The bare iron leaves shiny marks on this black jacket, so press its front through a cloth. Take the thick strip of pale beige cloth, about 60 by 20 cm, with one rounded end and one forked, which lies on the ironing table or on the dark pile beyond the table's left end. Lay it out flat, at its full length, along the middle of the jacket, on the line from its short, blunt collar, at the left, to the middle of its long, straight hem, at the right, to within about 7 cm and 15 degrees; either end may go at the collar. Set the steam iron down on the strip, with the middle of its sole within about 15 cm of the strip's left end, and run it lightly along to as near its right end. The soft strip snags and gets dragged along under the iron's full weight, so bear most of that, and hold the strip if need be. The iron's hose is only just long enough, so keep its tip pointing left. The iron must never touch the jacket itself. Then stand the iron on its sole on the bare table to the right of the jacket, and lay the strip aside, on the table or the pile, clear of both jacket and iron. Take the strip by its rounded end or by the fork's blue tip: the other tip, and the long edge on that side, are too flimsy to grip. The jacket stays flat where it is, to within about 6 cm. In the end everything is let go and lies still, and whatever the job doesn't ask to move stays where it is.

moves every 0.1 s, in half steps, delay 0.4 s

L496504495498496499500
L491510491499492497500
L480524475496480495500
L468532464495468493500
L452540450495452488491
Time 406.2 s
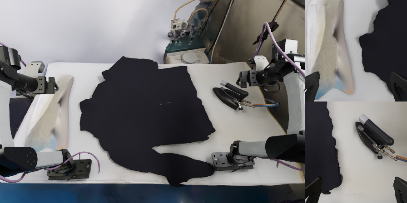C558 R604642363497589546600501504090 L379643357498589546600501504090

L443546443495442488491
L435554436494434485490
L434558433494432485495
L433558435494430485492
L436560434494432485494
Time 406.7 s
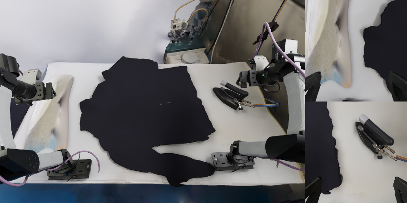C558 R604642363497589546600501504090 L372652346494592538596495527080

L435560436493432487492
L434562433493432487495
L434560433493432487492
L434562433492432486494
L433564435490434485492
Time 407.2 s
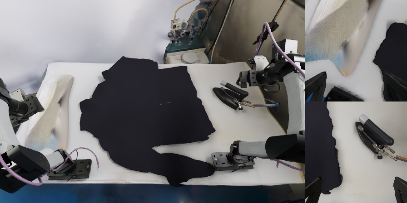C558 R604642363497589546600501504090 L361665332490596527576490564070

L433568435490434485495
L434570431489432487492
L433568428486432488494
L433566428486432488492
L433566428486434488495
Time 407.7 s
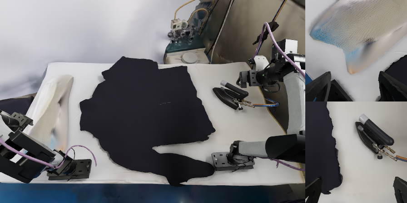C558 R604642363497589546600501504090 L350678318492598516539489591058

L442558435487442490494
L452550443489448491500
L466534458490462494500
L474522469493472496500
L483508481494482499500
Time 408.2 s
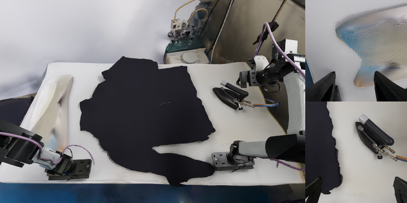C558 R604642363497589546600501504090 L338693304499600505494495600047

L487500486495488502500
L490494490495492502500
L492494489496494500500
L494494490496494500500
L493494492497496501500
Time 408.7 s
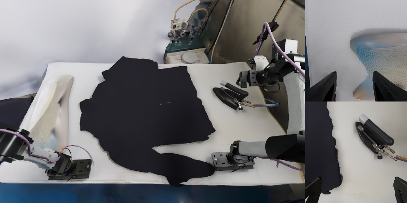C558 R604642363497589546600501504090 L334697300500600502481498598046

L495496493
L499498493
L502500497
hold
hold
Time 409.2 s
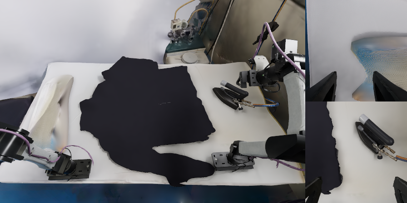C558 R604642363497589546600501503090 L333696299499600502479498598046

hold
hold
hold
hold
L500514500
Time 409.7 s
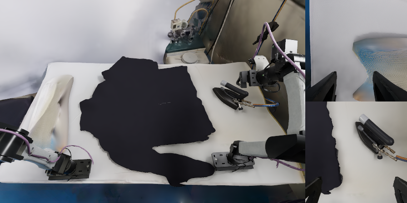C558 R604642363497589546600501503090 L334696299500600501479499598046

L500526500
L502558501
L506588501500498500500
L507602499
L499598502
L489582503501500507500
L486572504502500508500
L489556503501500507500
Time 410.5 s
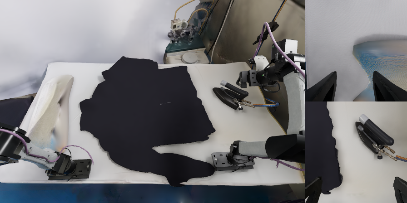C558 R604642363497589546600501503090 L336709298504600500478501598046

L494550503502500505500
L496548503
L496546503
L496546503502500505460
L496546503500500504460
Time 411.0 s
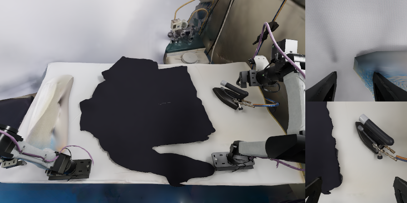C558 R604642363497589546600501503090 L335715299503600500478500597045

L501544494495500504474
L504538493496500503491
L504536493496500503492
L504536493496500503492
L504510493
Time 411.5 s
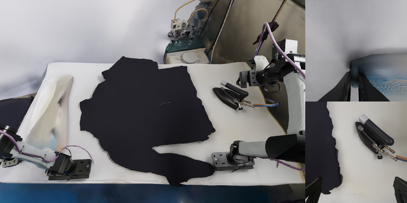C558 R604642363497589546600501503090 L334717300502600503478498597009

L504484493
L504486493
L503488495
L501490494
L501492494
L501492494
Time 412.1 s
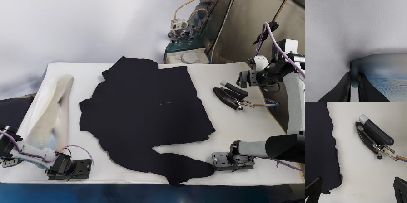C558 R604642363497589546600501503090 L334716300501600503478498597009

L501492494
L502494497
L502496497
hold
hold
L502502501
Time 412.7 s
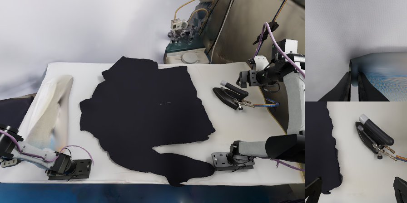C558 R604642363497589546600501503090 L334715299500600502478499598009

L503502502
L502502501
L502502501
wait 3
L503494504
L502486505
L501464510
L498444515
L497414526503500499492
L497392537507502499492
L510376552518502501492
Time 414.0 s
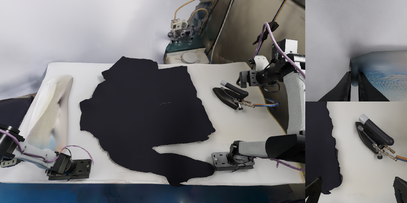C558 R604642363497589546600501503090 L334714299500600501477499597009

L525370562527502501492
L545368576541502500492
L558366585551506499492
L567364593561508498492
L571360602565510498492
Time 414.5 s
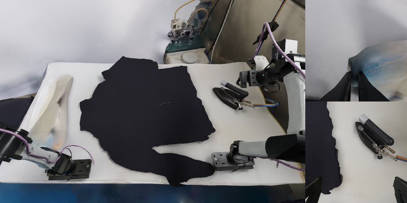C558 R604642363497589546600501503090 L333694305495600504479495598009

L573356607570512498492
L573354612572512499492
L573350612574514498492
L572348614574514498492
L577346612573516500492
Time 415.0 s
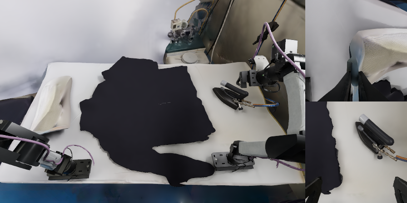C558 R604642363497589546600501503090 L342669319488593534483465592009

L580346611572518499492
L590350610567520499492
L593350607564524497492
L605358603557528497492
L612362599552530497492
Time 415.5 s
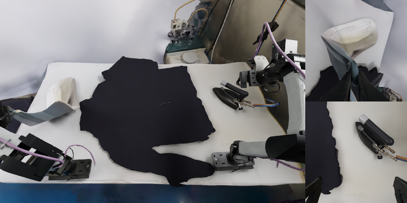C558 R604642363497589546600501503090 L355646337487575565491434574009

L622376594545534498492
L625388588539534496492
L629404581533538498492
L635418578527542497492
L641436575523548497492
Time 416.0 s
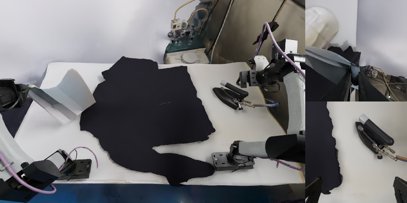C558 R604642363497589546600501503090 L378628354504557582503418557009

L647446573520552497492
L652452572521552496492
L658452570522554494492
L661450570525552489492
L661446572527550485492
